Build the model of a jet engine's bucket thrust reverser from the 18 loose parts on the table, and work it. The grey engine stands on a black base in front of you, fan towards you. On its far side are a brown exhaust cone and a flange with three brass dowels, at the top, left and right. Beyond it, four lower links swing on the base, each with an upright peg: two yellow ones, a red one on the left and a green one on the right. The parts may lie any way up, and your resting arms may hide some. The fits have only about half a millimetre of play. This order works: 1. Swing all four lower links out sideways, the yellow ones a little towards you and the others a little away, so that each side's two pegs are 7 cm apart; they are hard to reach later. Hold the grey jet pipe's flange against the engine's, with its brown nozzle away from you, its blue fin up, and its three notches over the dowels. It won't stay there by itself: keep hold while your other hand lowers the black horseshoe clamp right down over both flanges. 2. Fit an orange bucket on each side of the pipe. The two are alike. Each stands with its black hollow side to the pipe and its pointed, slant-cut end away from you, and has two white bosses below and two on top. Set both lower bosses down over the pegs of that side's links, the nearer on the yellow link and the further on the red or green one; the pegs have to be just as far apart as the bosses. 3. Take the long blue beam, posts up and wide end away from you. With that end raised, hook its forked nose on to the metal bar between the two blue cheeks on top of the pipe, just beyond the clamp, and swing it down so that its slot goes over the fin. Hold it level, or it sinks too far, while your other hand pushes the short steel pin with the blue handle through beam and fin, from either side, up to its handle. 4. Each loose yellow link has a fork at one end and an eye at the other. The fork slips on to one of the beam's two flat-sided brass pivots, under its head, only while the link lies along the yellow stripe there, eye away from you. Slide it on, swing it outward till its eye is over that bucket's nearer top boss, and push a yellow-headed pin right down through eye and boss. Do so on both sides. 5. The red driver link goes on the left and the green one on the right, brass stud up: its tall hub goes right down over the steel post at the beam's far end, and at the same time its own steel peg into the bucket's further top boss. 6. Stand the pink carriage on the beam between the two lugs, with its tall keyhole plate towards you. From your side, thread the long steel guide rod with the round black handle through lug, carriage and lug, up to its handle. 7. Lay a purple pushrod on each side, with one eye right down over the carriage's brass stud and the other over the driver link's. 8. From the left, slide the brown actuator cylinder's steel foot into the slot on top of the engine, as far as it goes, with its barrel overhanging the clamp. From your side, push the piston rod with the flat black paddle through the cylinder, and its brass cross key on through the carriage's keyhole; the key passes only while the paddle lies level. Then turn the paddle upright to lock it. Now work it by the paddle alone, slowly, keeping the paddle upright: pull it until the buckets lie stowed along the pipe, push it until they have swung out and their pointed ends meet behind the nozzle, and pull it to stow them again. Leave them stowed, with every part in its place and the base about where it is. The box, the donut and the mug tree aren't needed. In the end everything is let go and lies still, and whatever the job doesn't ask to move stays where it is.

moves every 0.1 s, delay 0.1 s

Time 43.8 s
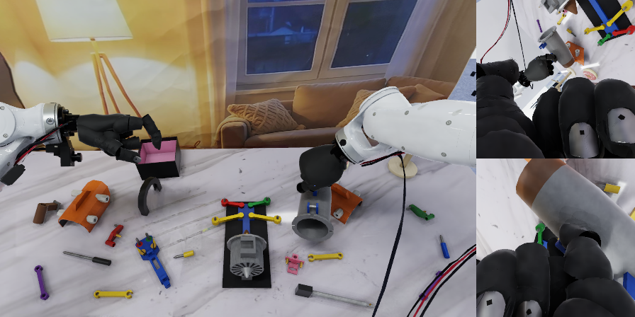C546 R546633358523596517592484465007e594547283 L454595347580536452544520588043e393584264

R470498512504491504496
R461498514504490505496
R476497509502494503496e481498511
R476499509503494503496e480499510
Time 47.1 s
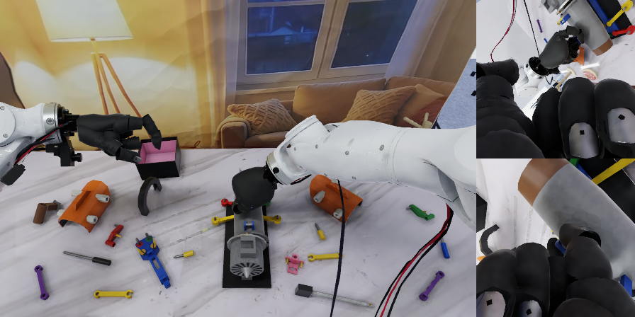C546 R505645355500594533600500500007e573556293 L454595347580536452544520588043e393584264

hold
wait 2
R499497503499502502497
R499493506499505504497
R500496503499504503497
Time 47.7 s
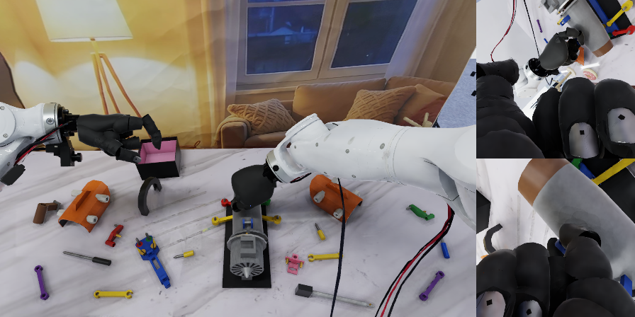C546 R504642357498595532600503497007e573556293 L454595347580536452544520588043e393584264

R501500497
R500502492
R500501492
R500500494
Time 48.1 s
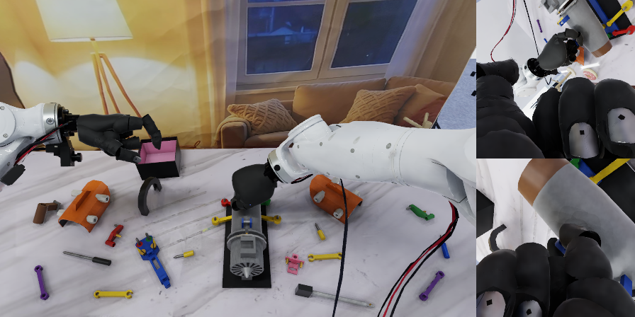C546 R504643355498595532600504495007e575556292 L454595347580536452544520588043e393584264

R499500495
R499500497
R500500498
hold
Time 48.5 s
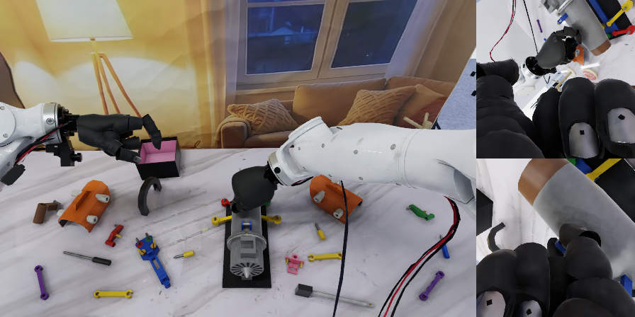C546 R504643354498595532600504495007e576556292 L454595347580536452544520588043e393584264

hold
hold
L496503503500495500488
L491505506500491501488
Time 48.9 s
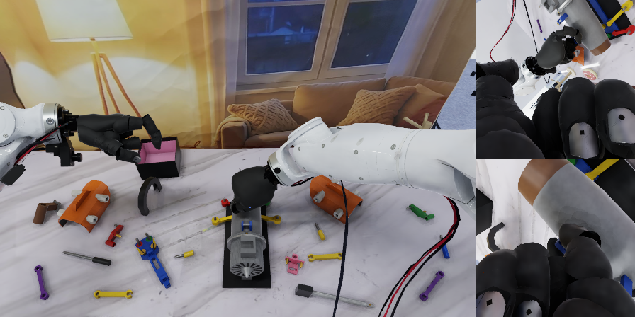C546 R504643354498595532600504495007e576556292 L454595347581536453542520588041e393585263

L486511507500486503500
L486514508501483504500
L486518506500483504500
L487520505500483504500
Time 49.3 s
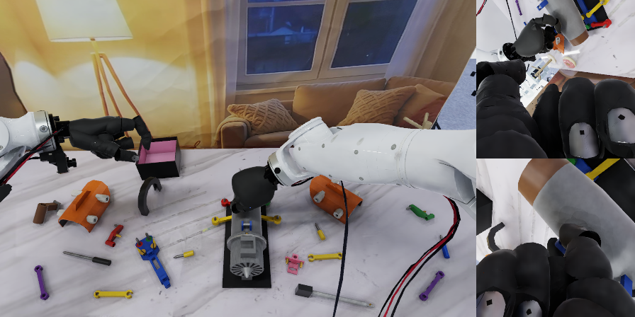C546 R504643353498595532600504495007e576556292 L449599351587540472522520595033e388585256

L487521505500482504500
L488521505500482504500
L489522504500482504500
L490522504500482504500
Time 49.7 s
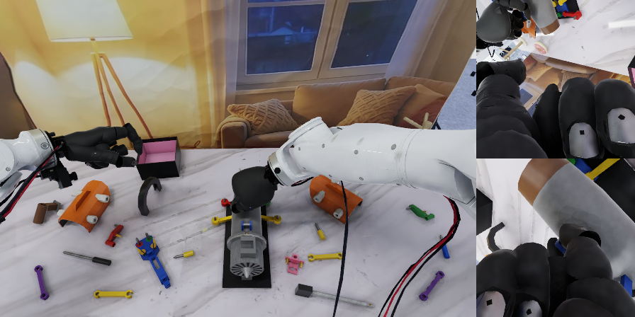C546 R504643353498595532600504495007e576556292 L443606355589545496494520598033e384585246

L491523503500483504500
L491523503500483504500
L492523503500482504500
L493522503501482504500
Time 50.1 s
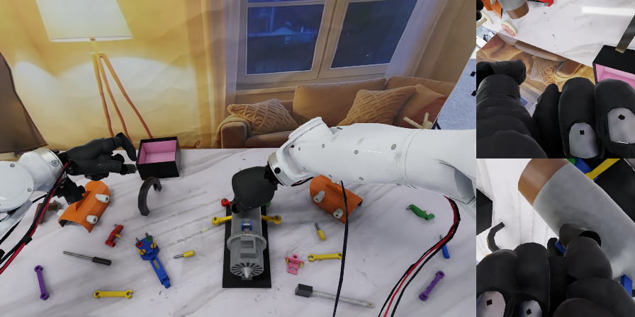C546 R504643353498595532600504495007e576556292 L438615358584550520467518593033e383587240

L495523502501483503500
L496524502500483503500
L497525502500482503500
L498524503500482502500
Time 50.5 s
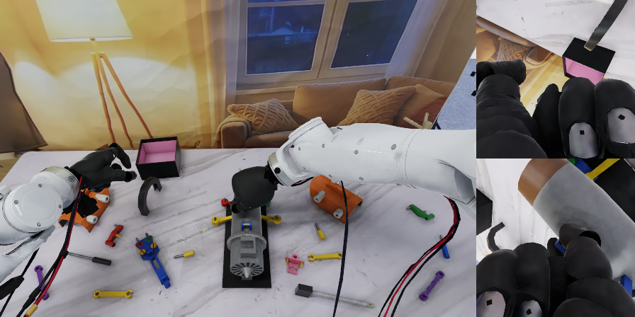C546 R504643353498595532600504495007e576556292 L434623360572554543442513581033e385592237

L498524503500483502500
L498524503501483503500
L498525502500482503500
L500527502500482503500
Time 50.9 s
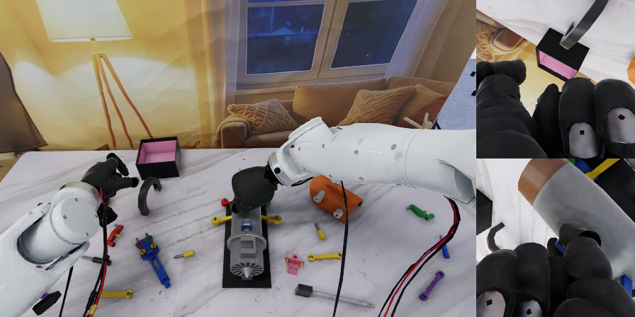C546 R504643353498595532600504495007e576556292 L431632362555557561423509563033e393601237

L500526503500482503500
L500526503500482502500
L500524503501482502500
L500525503501482503500
